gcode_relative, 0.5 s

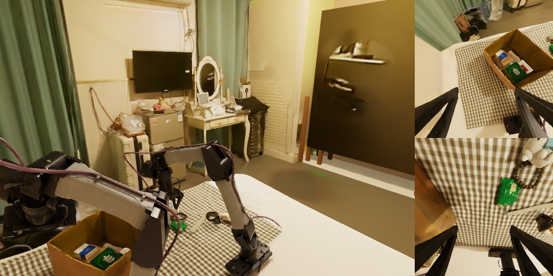R 333 -99 136, -8 3 -100, 3 -100 -3, 84. L 230 340 361, 65 -6 -76, -25 -96 -13, 89. Camera -439 409 772, 68 -66 -32, -69 -72 0

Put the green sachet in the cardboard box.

T1 G91 G1 X8.7 Y-39.1 Z-45.6 A-0.8 B-0.4 C-2.1 S83.9
T2 G91 G1 X0.0 Y0.0 Z0.0 A0.0 B0.0 C0.0 S89.6
